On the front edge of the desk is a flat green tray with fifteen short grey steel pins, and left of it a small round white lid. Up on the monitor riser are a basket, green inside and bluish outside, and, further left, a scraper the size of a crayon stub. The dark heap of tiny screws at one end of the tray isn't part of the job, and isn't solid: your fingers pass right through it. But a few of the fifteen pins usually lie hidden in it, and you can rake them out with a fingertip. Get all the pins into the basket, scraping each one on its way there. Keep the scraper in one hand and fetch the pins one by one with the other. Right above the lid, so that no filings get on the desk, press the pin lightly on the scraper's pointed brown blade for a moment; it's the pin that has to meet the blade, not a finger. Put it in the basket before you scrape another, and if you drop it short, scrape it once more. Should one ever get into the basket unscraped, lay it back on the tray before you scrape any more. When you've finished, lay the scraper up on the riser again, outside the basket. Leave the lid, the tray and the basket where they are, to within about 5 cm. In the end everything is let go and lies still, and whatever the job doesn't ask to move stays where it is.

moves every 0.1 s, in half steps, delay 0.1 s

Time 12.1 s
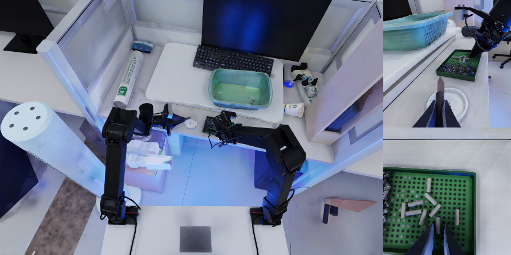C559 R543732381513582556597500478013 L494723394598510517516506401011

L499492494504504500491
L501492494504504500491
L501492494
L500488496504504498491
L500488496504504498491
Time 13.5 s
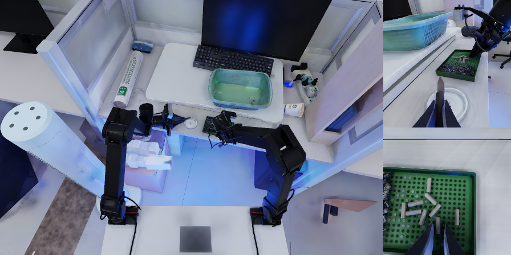C559 R543732381513582556597500478013 L494723394598510517516506401011

L499492494504504500491
R500500498500500500487 L499492494504504500491
R500500500500500500487 L499492494504504498491
L500488496504504498491
R496502498 L500488496506504497491
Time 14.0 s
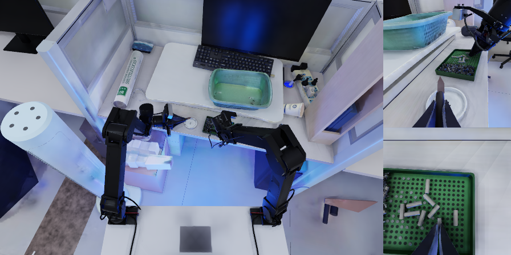C559 R543732381513582556597500477004 L494723394598510516516506401011

R496502498 L499490494504504498491
R496500498 L500490496504504498491
R495480492 L500490496504504498491
R495460488 L499490494504504498491
R476446496500486502497 L499490494504504500491
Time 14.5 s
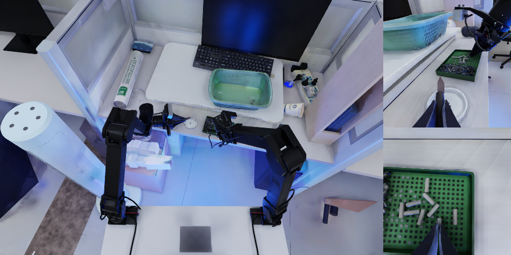C559 R544730380513583555597499478004 L494723394598509517516506401011

R453438509505472506497 L500490496504504500491
R439450512502460504497 L499492494504504498491
R437458512500458500497 L500488496506504497491
R435466513500458498497 L500488496506504497491
R435474513498458498497 L499490494504504498491
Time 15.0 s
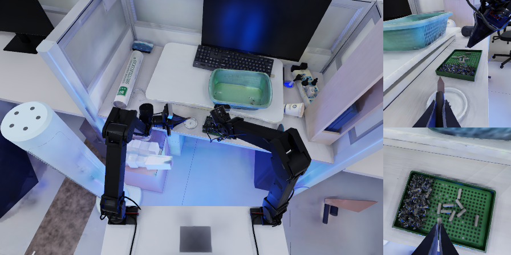C559 R532720384497582557600502503004 L494723394598510516516506401011

R433478513498458498497 L500490496
R431476513500458496497 L500490496504504498491
R429476513502458496497 L499490494504504498491
R433478511502462498497 L499490494504504498491
R448482507502472498497 L500490496504504500491
